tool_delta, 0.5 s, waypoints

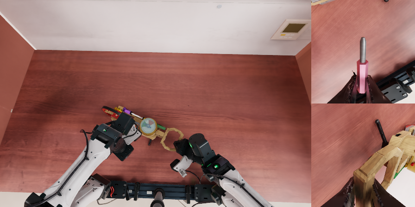R 91 840 144, -51 74 43, -67 -66 33, 18. L -142 806 118, 3 100 -2, 73 -3 -68, 11. Camera 934, -1 93 38, 100 1 0

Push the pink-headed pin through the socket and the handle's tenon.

R500500500500500500482 L573589516496503469489
